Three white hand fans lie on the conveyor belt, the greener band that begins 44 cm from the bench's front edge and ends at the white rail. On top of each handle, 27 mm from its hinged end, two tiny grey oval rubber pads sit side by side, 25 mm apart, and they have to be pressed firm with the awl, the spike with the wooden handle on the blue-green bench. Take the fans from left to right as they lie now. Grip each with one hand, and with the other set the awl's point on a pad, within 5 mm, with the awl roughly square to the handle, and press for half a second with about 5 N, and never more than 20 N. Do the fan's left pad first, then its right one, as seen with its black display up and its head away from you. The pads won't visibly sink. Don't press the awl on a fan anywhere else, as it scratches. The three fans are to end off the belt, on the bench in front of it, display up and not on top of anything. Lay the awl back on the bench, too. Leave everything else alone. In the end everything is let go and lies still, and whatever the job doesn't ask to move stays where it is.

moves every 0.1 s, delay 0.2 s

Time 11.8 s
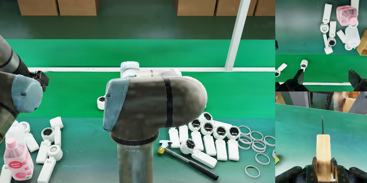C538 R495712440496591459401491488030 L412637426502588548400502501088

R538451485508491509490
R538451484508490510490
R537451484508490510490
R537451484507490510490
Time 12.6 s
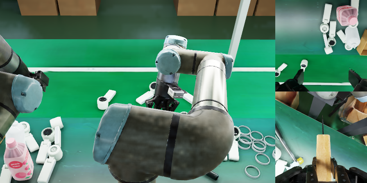C538 R523676429481595474412471461030 L412637426502588548400502501088

R520474492504495505490
R509489497502498502490
R504495498
hold
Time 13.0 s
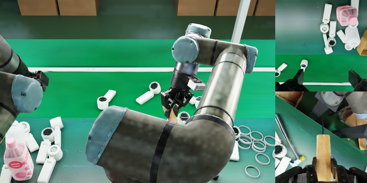C538 R531666426475594477418467453030 L412637426502588548400502501088

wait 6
L502501504
L507503516
L514508534500502500500
L522513551500503500500
L528521565499504501500
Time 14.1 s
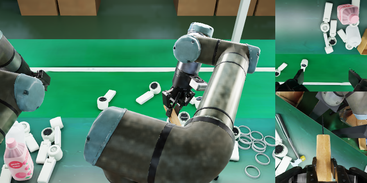C538 R531666426475594478418467453030 L414638432502588548400502501088

L534530577499504501500
L538542585499505501500
L540554588499506500500
L541566588499506501500
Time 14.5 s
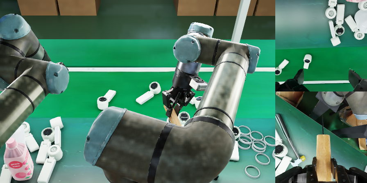C538 R531666426475594478418467453030 L425648458504588547400501506088

L540577585499506501500
L538585578500506501500
L534590569500506500500
L531593559500505500500
